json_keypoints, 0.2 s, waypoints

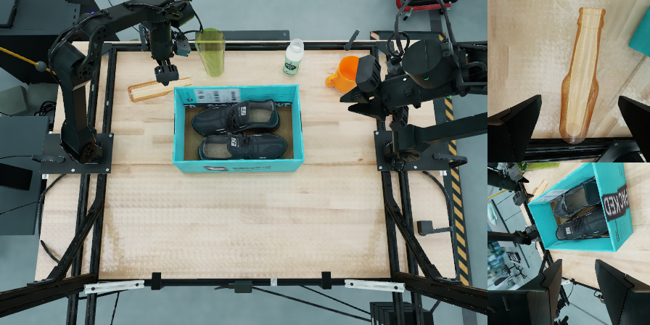R 26 -226 339, 7 70 -72, -31 -67 -68, 31. L 240 242 81, -26 17 -95, -94 -29 20, 75. Camera -244 -4 981, 22 0 -98, -1 -100 0
{"right": {"points": [17.0, -309.2, 424.8, 33.8, -208.7, 356.4, 17.8, -242.9, 321.5]}, "left": {"points": [271.3, 222.6, 194.9, 195.7, 228.7, 90.4, 284.6, 256.3, 71.0]}}

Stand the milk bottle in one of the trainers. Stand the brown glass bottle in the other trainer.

{"right": {"points": [17.0, -309.3, 424.7, 33.9, -208.6, 356.5, 17.7, -243.3, 321.2]}, "left": {"points": [271.3, 221.7, 189.5, 195.0, 231.8, 85.7, 285.8, 254.7, 65.5]}}
